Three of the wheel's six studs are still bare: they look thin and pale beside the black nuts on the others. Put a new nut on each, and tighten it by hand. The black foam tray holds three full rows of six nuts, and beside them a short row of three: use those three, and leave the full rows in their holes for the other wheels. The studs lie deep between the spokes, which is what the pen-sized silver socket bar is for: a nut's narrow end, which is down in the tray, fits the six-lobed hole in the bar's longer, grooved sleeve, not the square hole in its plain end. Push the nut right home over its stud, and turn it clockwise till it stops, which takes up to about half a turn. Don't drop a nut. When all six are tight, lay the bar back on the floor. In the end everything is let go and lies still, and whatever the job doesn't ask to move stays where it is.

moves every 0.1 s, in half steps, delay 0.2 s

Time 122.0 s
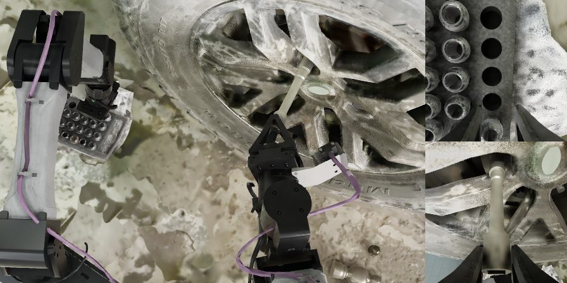C569 R523666323503516599533593484021 L428771376478597509536500593026

R476508444490504480490 L506516484
R469510434491502482490 L503516486
R468512435491500482490 L504516488
R468514447491498479490 L503516486
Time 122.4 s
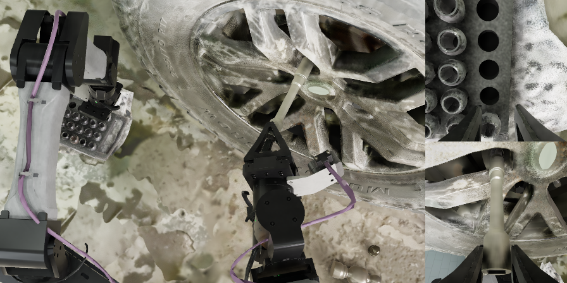C569 R521666318505517598533593483021 L429771375478597509536499593026

R470514457491494479490 L503514486
R478512474491494479490 L501512487
R486510483491496479490 L500506493
R487510487491496479490
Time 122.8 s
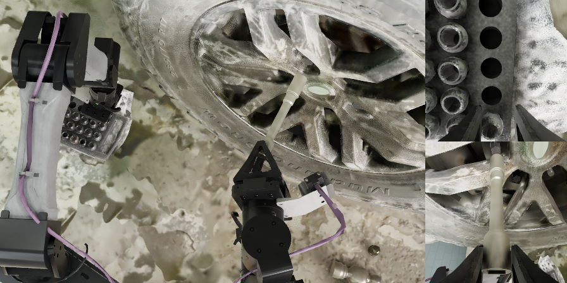C569 R518666311505517598532593482021 L429772374478597509536500593026

R487514487491496479490
R485516488490494478490
R485516488490494478490
R488516489490494478490
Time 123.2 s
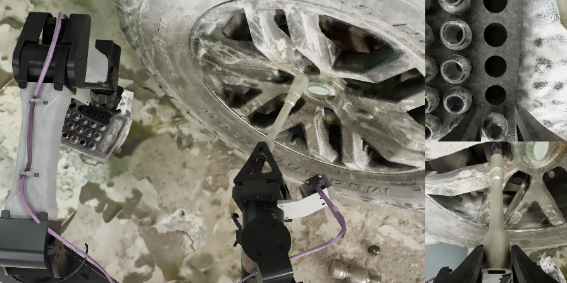C569 R518665311506516599532593483021 L429773374478597509536500593026

R495514492493496481490
R500512496495498484490
R501506497496498491490
hold
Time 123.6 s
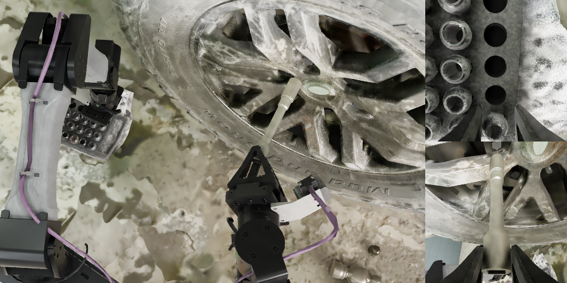C569 R516667309504519598539590480021 L429773374478597509536500593026

hold
hold
hold
L504500500
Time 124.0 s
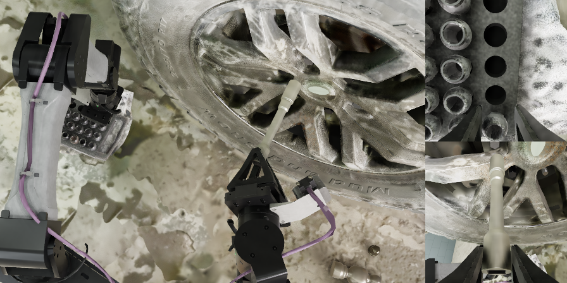C569 R516667309505520598542589480021 L429773374478597509536500593026

L506500498
L514500496
L519500493
L518500491500502500500
L515498493
L507496500
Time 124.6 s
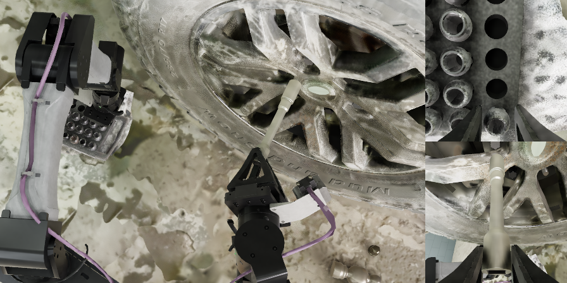C569 R516667309505520598542589480021 L432773372477597508537501593026

L503494505
L502496506
L502500506
L502500506
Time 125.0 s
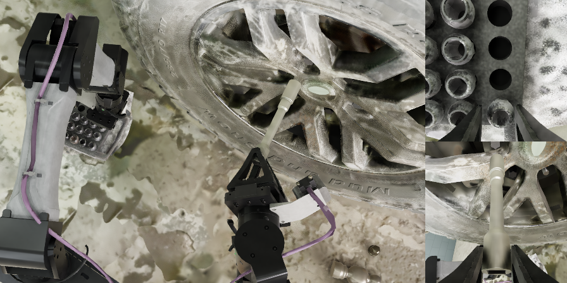C569 R516667309504520598541589480021 L432774371477597508537501593026

L502500506
L502500506502500499474
L502500506502500499474
L500500504500500500480
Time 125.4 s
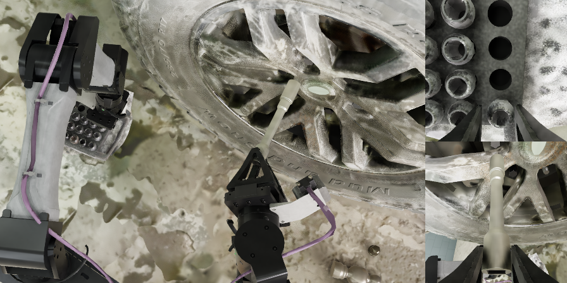C569 R516667309504520598541589480021 L432774371477597508537501593023

L500500504500500500480
L500500504500500500480
hold
hold
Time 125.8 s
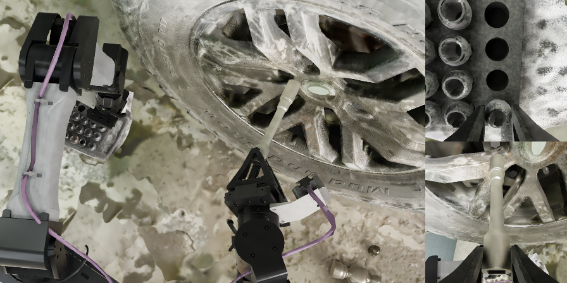C569 R516667309504520598541589480021 L432773372478597509537500593021

L501496497
L500488496
R481508500499482484490 L502470489495504496490
R462518500499462469490 L504452483491508494490
R442550492496434446490 L518424469479526475490
R431584485492414429490 L533404459468544458490
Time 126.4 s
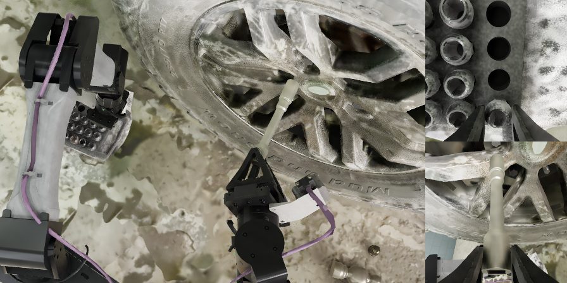C569 R515667309501520598544588481021 L432773371478597508537501593021

R428616477493400419490 L546388439463564431490
R425628472497390418490 L554382425460578409490
R426626467511382424490 L555374405469584389490
R427618468523376433490 L561368392478588376490
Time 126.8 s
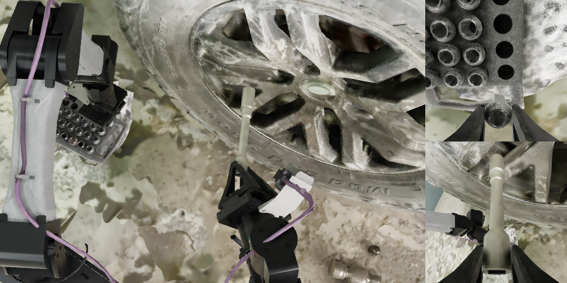C569 R509681307474531591572570497021 L436762365497600496554505584021

R428608473543372444490 L567358378493582367490
R430606469555370455490 L571346378504576359490
R441608464557382470490 L573338381518560358490
R451612458555396481490 L571332388528548358490
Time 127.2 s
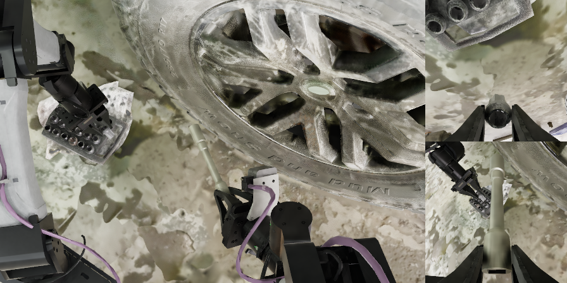C569 R502706303438544565578541547021 L440746348548583473578473556021

R465592461541422493490 L569348401530528369490
R475572464526444500490 L566366407526512381490
R480538465513464506490 L567398419514500408490
R483522466503476508490 L560420435505492430490
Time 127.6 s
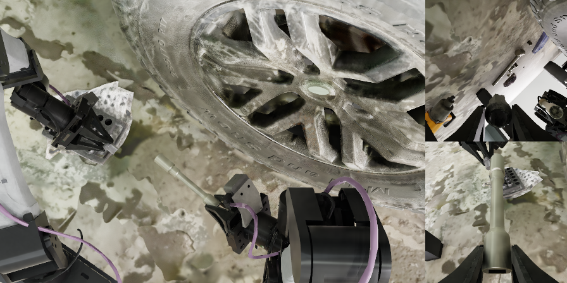C569 R498721303422540548559521578021 L446730336578553467562430536021

R485518462494482509490 L547436462501490454490
R487518465491486508490 L536450482498490471490
R488520467489488509490 L525460494497490481490
R488520467488488508490 L518464498495490484490
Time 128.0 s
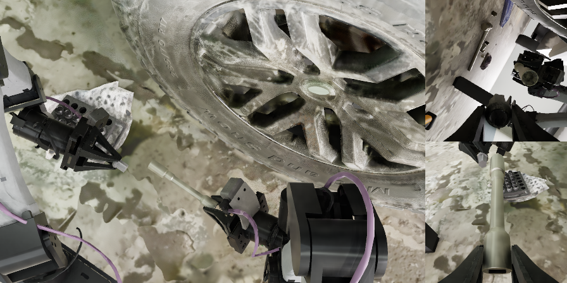C569 R497722303418537545552514584021 L453723325590528466539414532021

R490518470488490508490 L514466500494490487490
R493510478492492505490 L513468501492490488490
R497506488493496504490 L512468500491490489490
R497504492 L513468501491490489490
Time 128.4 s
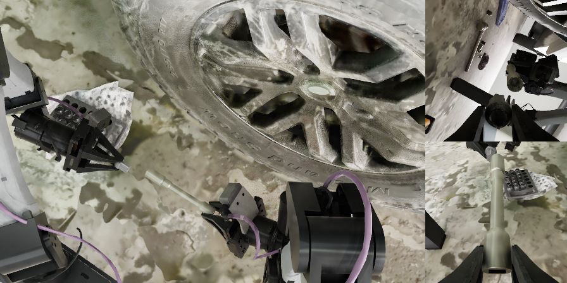C569 R496724300416536541549517586021 L454722324590527467537412530021

R500504496 L510472501492492491490
L505480504496494493490
L502486503
L501492502
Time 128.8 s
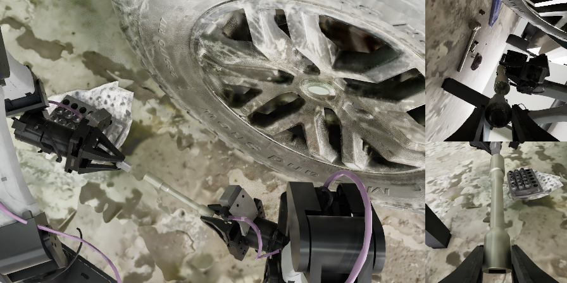C569 R496724299415535539547519586021 L455720324592522469532412534021

hold
hold
hold
L497502502
